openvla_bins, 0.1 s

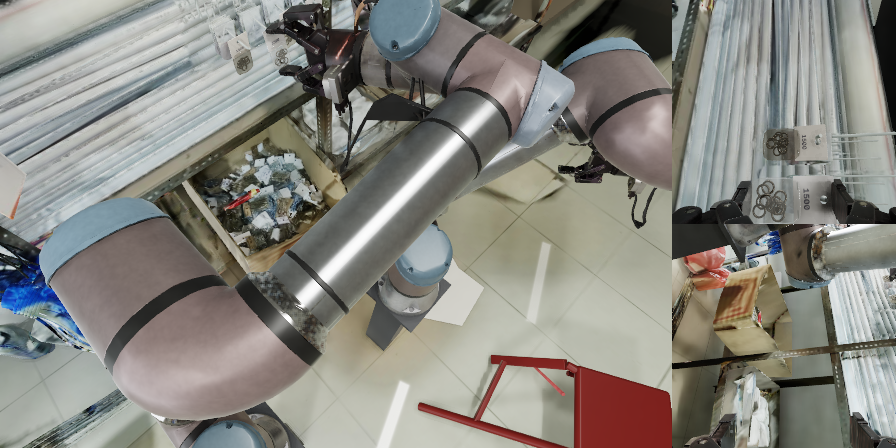R 573 -174 960, -93 -16 33, -16 -63 -76, 87. L -96 -294 640, -86 -28 43, -18 -62 -76, 67. Camera 1160, 0 -47 -88

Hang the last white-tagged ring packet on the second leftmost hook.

128 128 128 128 128 128 255 127 127 129 128 128 128 78
